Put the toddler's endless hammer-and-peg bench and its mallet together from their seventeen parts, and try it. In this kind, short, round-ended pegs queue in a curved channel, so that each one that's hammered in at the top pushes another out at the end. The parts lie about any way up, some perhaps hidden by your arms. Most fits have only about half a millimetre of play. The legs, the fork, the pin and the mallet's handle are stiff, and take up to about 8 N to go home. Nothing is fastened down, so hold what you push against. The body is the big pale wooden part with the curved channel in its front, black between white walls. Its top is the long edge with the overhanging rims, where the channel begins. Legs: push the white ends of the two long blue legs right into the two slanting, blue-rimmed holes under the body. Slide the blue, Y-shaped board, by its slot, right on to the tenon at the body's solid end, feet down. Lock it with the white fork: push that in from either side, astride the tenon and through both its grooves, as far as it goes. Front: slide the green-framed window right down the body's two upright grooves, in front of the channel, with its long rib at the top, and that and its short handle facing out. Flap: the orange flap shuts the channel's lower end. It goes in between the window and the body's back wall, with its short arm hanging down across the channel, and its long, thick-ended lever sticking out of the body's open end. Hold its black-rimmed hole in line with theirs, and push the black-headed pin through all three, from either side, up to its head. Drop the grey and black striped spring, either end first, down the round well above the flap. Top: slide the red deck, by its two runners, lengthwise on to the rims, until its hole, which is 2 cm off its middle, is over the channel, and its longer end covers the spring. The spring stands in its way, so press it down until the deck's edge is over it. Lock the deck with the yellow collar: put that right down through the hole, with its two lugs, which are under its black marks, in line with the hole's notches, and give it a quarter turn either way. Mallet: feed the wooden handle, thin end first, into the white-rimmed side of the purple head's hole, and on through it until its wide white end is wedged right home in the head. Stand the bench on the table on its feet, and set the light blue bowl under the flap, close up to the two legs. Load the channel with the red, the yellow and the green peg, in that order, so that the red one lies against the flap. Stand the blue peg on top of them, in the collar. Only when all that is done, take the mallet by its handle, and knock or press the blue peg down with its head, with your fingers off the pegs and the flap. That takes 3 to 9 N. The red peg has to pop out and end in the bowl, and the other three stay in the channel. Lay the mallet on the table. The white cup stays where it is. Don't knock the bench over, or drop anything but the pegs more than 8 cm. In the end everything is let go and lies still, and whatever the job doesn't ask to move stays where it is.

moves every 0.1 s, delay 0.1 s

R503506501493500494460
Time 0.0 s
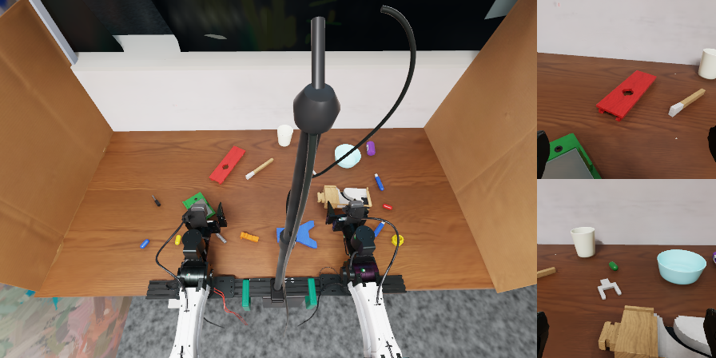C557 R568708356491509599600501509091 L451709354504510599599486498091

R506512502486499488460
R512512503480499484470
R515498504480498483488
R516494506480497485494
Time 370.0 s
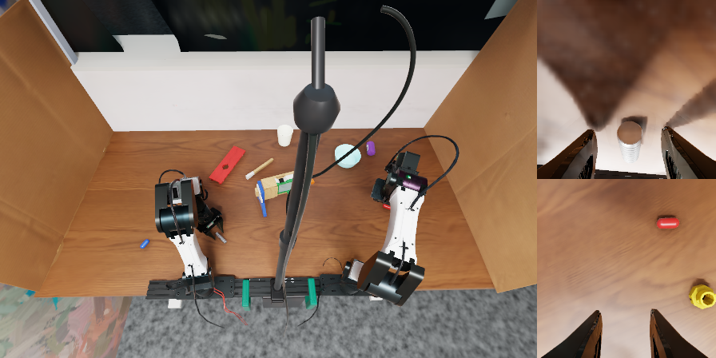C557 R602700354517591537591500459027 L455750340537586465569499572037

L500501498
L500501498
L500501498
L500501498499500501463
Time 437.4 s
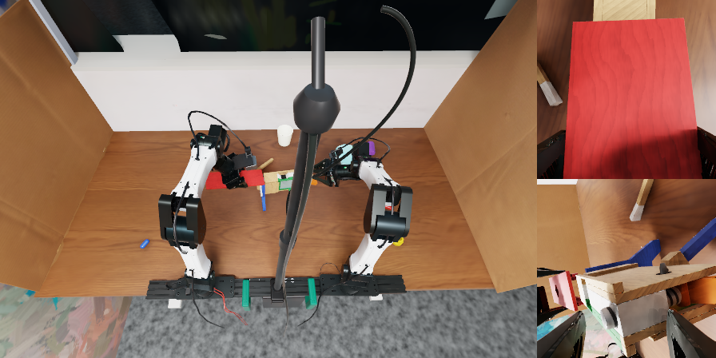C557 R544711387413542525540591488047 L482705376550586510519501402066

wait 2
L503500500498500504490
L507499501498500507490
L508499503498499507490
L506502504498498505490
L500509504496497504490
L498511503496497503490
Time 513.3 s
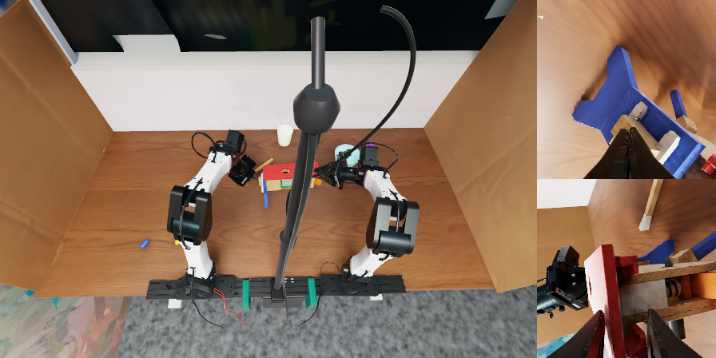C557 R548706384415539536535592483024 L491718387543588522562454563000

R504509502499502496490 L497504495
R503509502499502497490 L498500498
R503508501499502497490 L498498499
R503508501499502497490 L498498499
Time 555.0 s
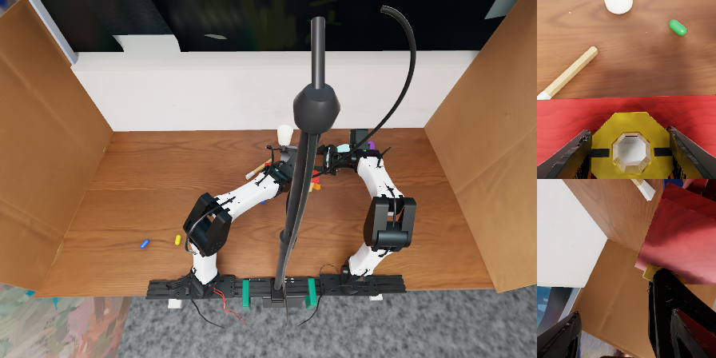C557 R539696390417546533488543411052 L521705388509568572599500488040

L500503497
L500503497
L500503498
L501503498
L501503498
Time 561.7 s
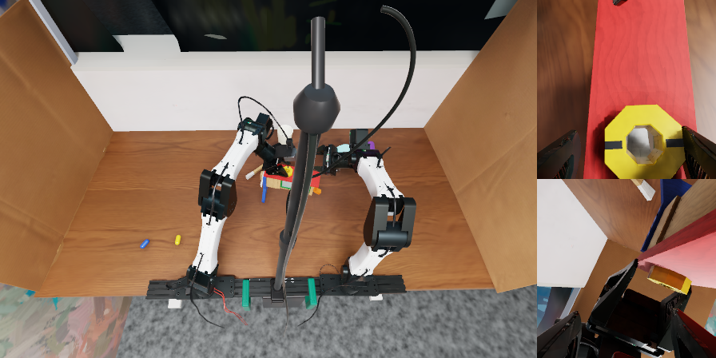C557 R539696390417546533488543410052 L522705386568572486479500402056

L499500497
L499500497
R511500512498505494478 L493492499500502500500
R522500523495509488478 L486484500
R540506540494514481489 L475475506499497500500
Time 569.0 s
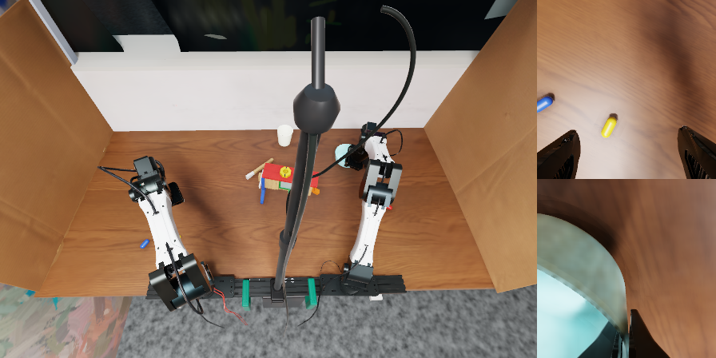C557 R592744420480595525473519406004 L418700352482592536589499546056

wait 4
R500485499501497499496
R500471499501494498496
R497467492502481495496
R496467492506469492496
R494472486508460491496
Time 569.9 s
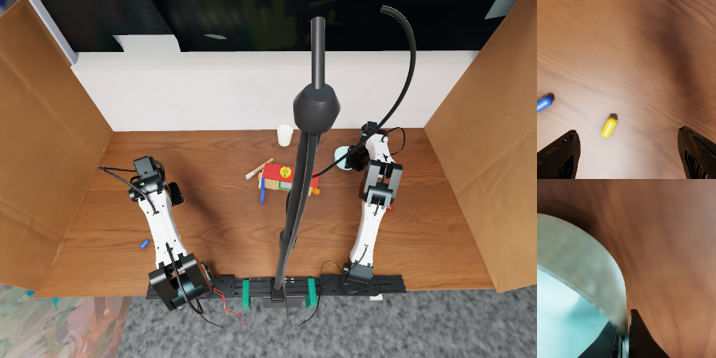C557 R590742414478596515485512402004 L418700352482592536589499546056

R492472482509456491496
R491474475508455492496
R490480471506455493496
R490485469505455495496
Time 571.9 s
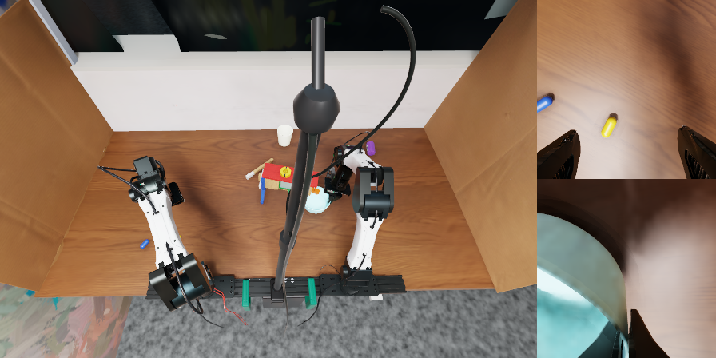C557 R566743371479594474597515479004 L418700352482592536589499546056

R498493507504503502496
R498492507504502502496
R498493507504502502496
R498493507504502502496
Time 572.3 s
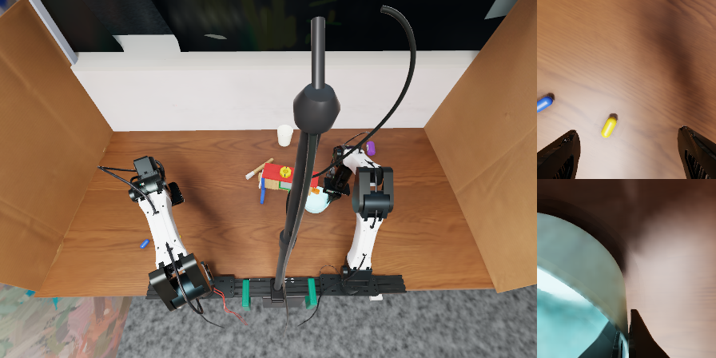C557 R565743372479594475596516478004 L418700352482592536589499546056

R499493506504501501496
R500493504503501501496
R500495503
R500498502
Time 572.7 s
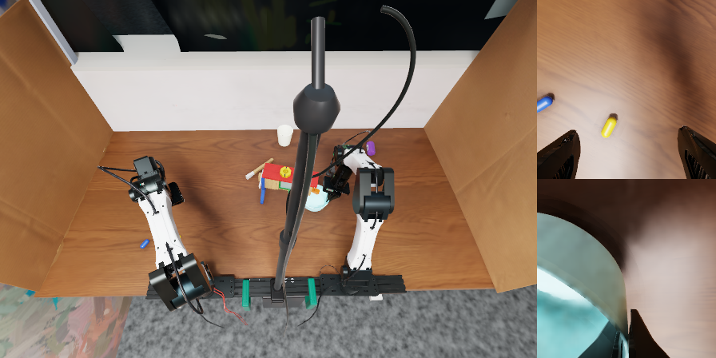C557 R565741373477595477596518478004 L418700352482592536589499546056

hold
hold
R496502502
R490504503
R488505504
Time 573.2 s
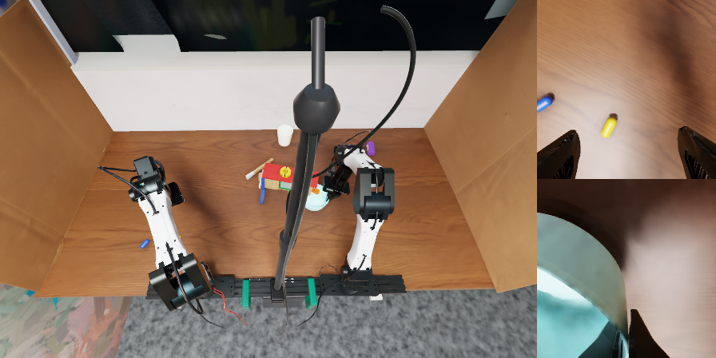C557 R564741373477595479596518477004 L418700352482592536589499546056

R485506503
R488508502
R492511501
R496511500
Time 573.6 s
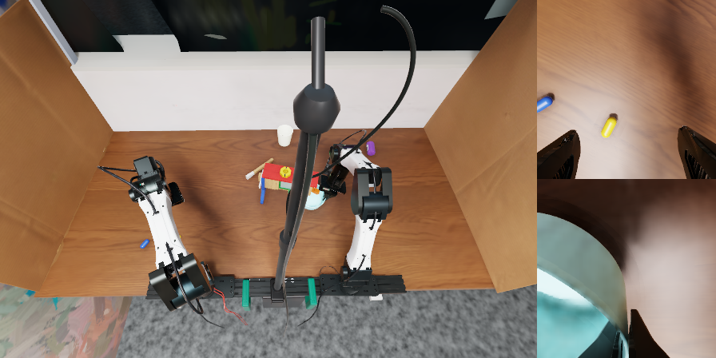C557 R561741375477595480596518478004 L418700352482592536589499546056

R497510498
R497510497497500499497
R497510497497499500496
R497510496497499500496
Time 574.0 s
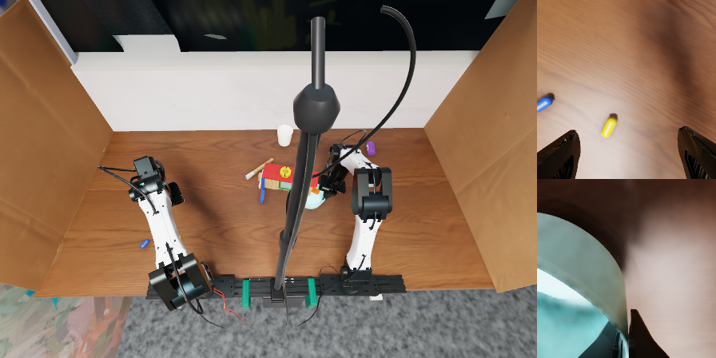C557 R561742375477596481596518477004 L418700352482592536589499546056

R497510496497499500497
R497510496497499500497
R498508495496499500497
R500506495
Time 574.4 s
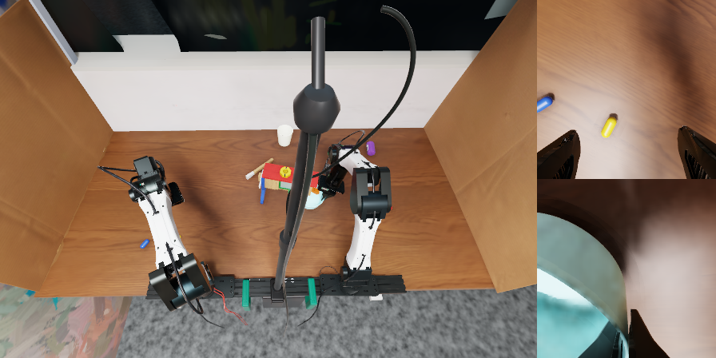C557 R560743375477595480596518478004 L418700352482592536589499546056

R500503497
R501501498
R501501498
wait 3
R503500501
R505499502
R506500503
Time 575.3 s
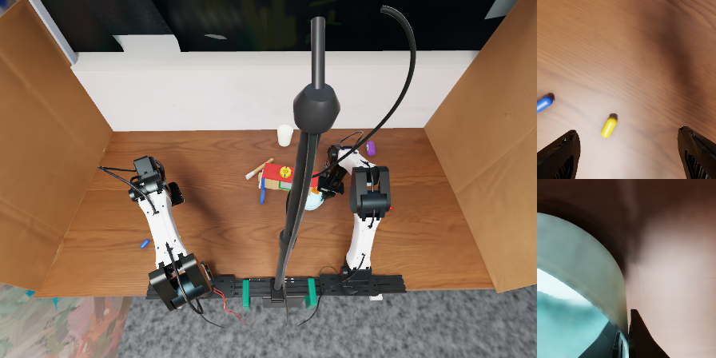C557 R560744375477595479596518478004 L418700352482592536589499546056

R506500504
R505500504
R505500504
R505500504
R505500503
R505500503
R505500503
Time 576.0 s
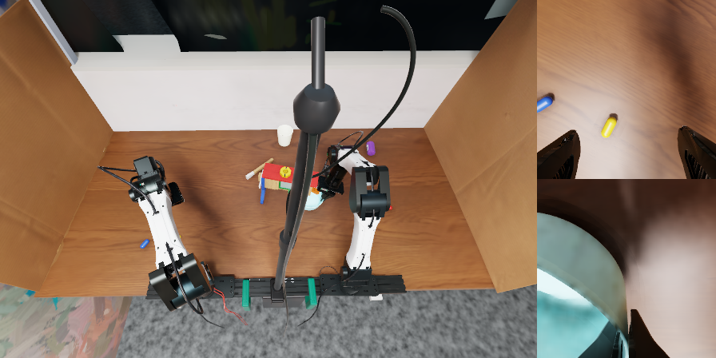C557 R560744375476595478596519478004 L418700352482592536589499546056

R505500503
R504500503
R504500502
R503500502
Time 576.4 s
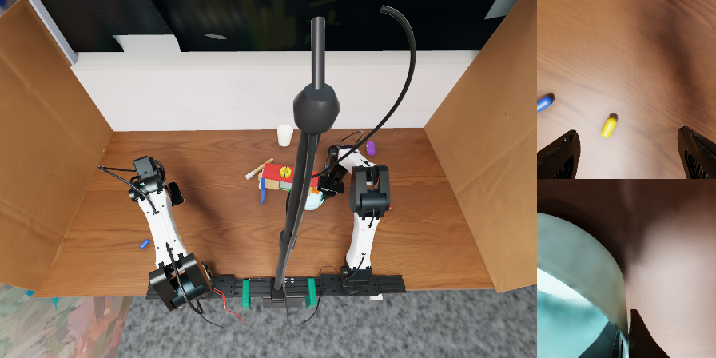C557 R560744375476595478596519479004 L418700352482592536589499546056

R503500502
R503500501
R502500501
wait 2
R501500500500501499524
R501500500500501499524
R500499500500501500516
R496497500
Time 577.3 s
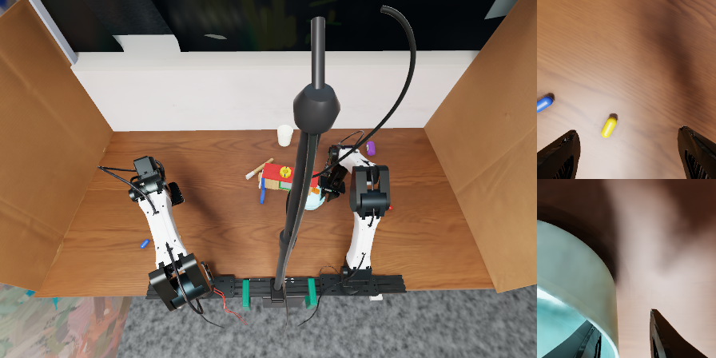C557 R562745375480595478596516478027 L418700352482592536589499546056

R495497500
R495498500
R500489501501498503500
R505480501500497503500
R514472505502493501500
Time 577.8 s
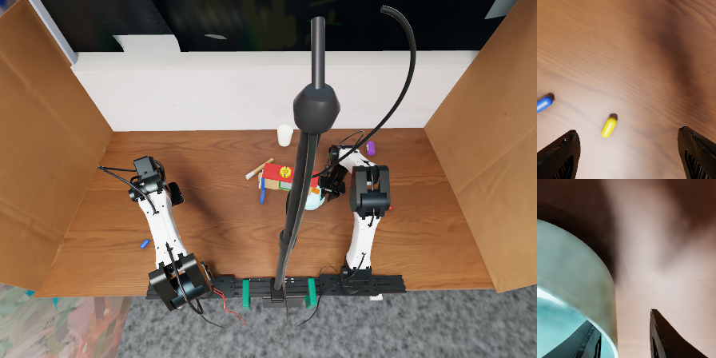C557 R563743374479595475596516477027 L418700352482592536589499546056

R520469510505488500500
R531477510507477496500
R542486509509468493500
R551493506508462490500
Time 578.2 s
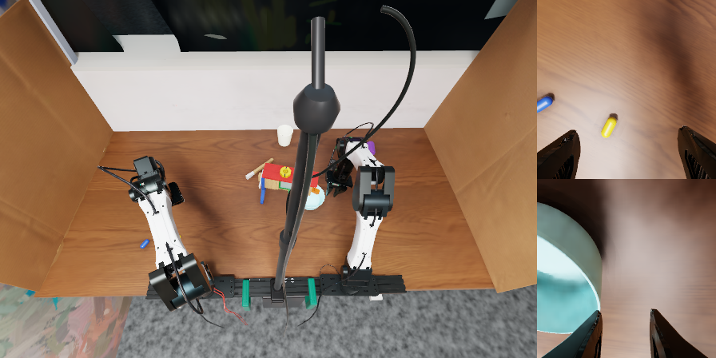C557 R570736378483596477598516492027 L418700352482592536589499546056

R556496502506458488500
R558497501503456486500
R558497500501456486500
R558496499498456486515
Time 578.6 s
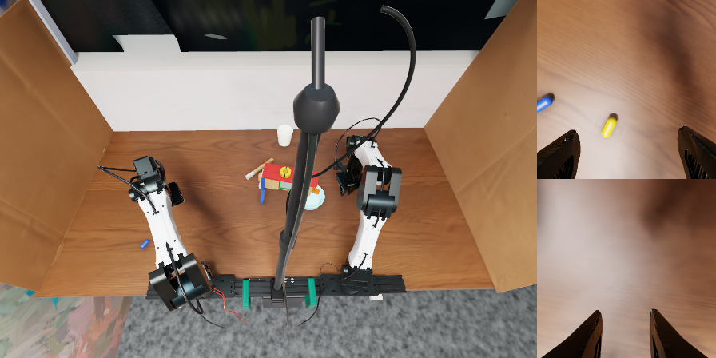C557 R587736378502598478596505529027 L418700352482592536589499546056

R558495498495456486515
R557494495492457486507
R557494493489457486500
R555494489485459486500
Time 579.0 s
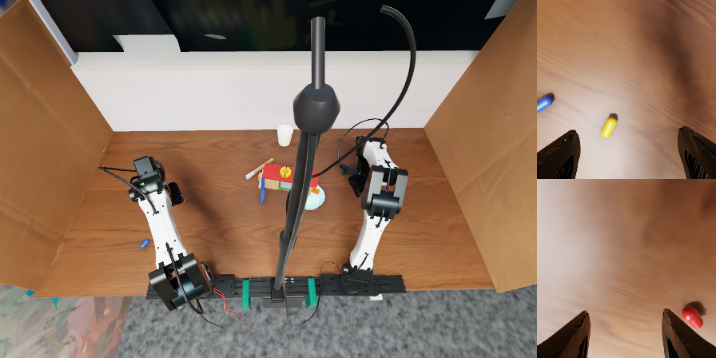C557 R604735379522596480578495562041 L418700352482591536589499546056

R554495485482461486500
R548498483482467488500
R543500483482473490500
R532510483488484493500
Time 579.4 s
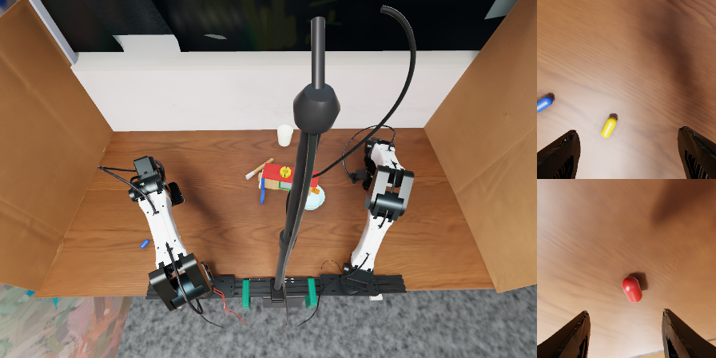C557 R619734376539589478555496584041 L418700352482591536589499546056

R523522484493493496500
R511520485494496499500
R504511488494497500500
R501506492495497500500
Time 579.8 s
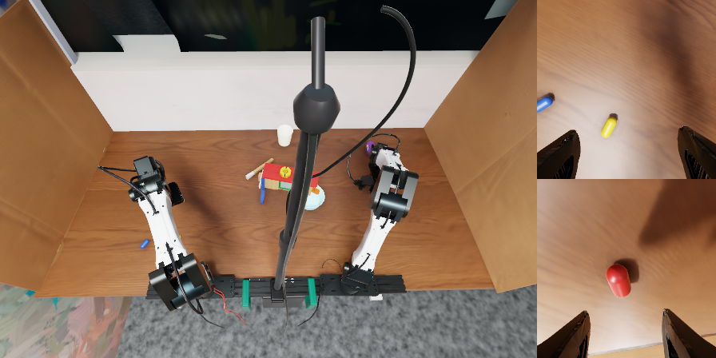C557 R624738374543588478551497586041 L418700352482591536589499546056

R501505493495497499500
R501505493496498499500
R500505493496498499500
R500505495496498500500
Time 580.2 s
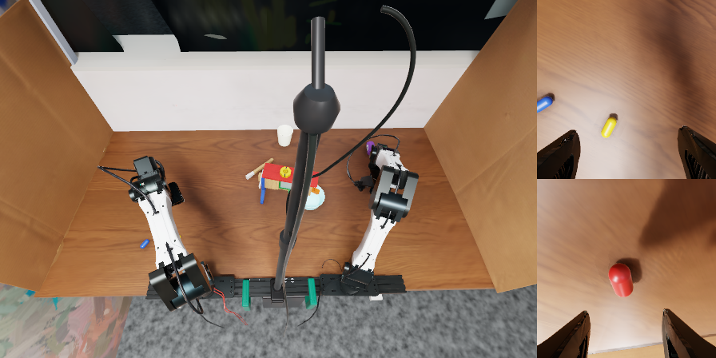C557 R624739373543587477550498586041 L418700352482591536589499546056

R500503497
R500502499
hold
hold
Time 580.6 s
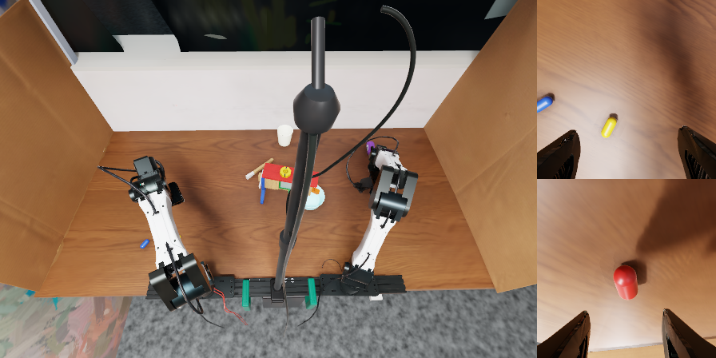C557 R625740373544587476549500587041 L418700352482591536589499546056

hold
R504508499501496500500
R508516497501493500500
R509519493499492500500
R511516491499493500500
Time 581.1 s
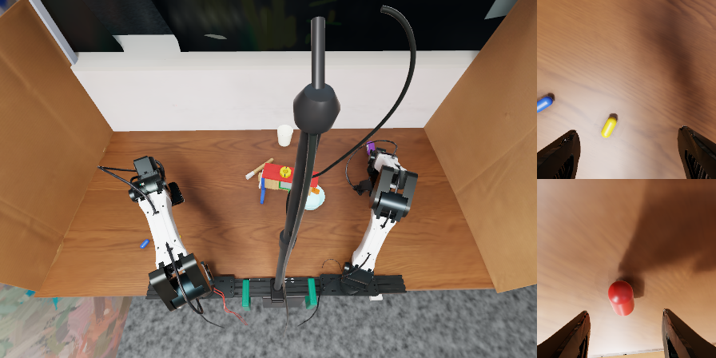C557 R626746372545587479545499589041 L418700352482591536589499546056

R510513494499495500500
R508512494
R506507497
R503504497
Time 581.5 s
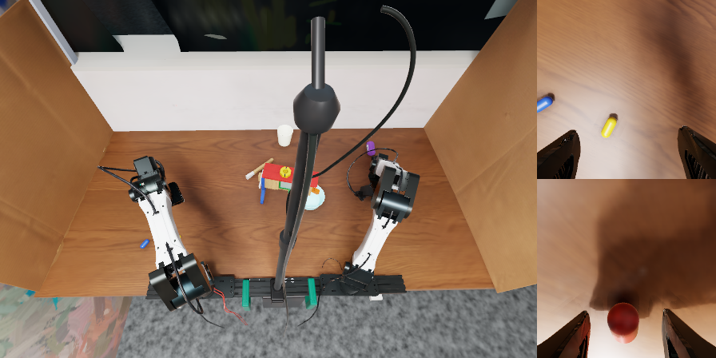C557 R629750371546587480541499591041 L418700352482591536589499546056

R502501498
hold
hold
hold
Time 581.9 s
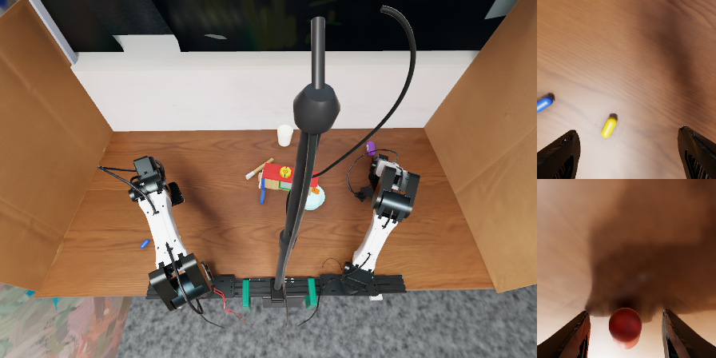C557 R629750371546587480540500592041 L418700352482591536589499546056

hold
hold
hold
hold
R499501500501501500466
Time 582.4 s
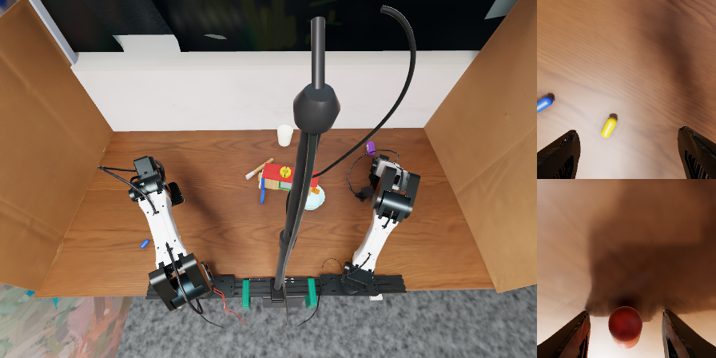C557 R629750370546587480541500591041 L418700352482591536589499546056

R499501500501501500466
R499501501501501500485
R498501501501501501490
R498501501501500501490
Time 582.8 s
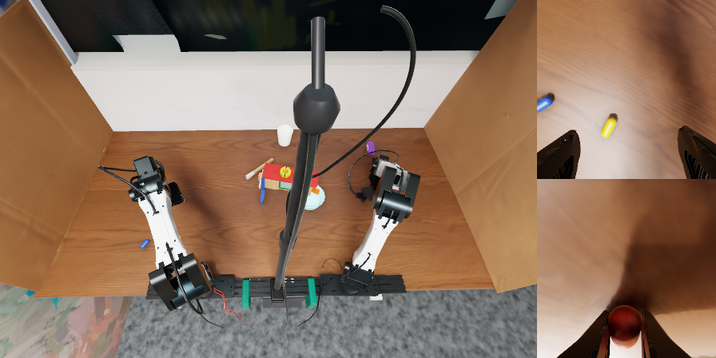C557 R629750370547586479541500591017 L418700352482591536589499546056

R498501501501500501490
R498501501
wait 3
R497486501502502501490
R496472501503504502490
R481462518515507504490
R470453541528510504490
